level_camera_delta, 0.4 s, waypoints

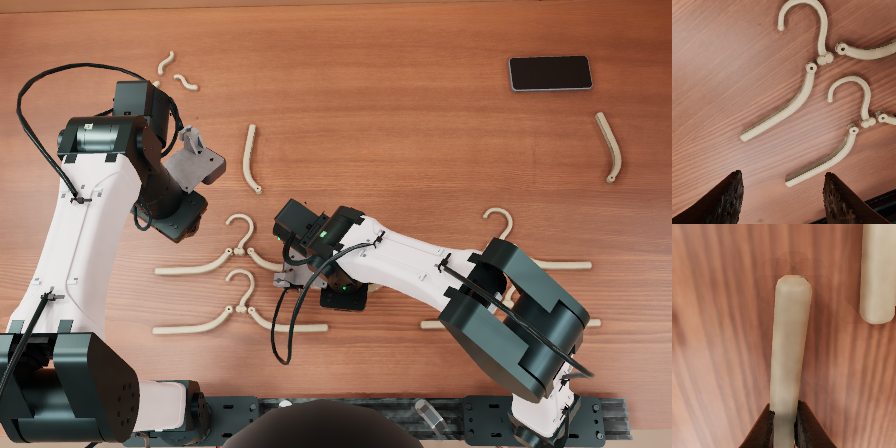R -7 898 188, 3 100 -2, 11 2 99, 11. L -244 760 258, 0 100 0, 83 0 -56, 39. Camera 930, -3 95 31, 100 3 0

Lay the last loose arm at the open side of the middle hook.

R499499494502482503489 L500500500500500500501
